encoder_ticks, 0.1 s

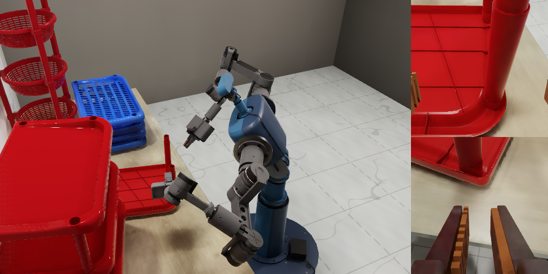R joints 49 68 -113 64 57 59, 460 -15 106, 53 55 -64, 70 -71 -3, 10. L joints -64 -13 -110 -144 85 50, 444 375 188, 29 -81 -51, -94 -34 2, 64. Base. Camera 81 1516 1232, 15 -81 -56, -98 -18 0
2601,2820,762,2776,2696,2722,10,1321,1899,800,413,3013,2617,64,0,0,2048

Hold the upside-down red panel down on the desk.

2548,2929,818,2660,2692,2771,10,1372,1908,818,356,2990,2699,64,0,0,2048
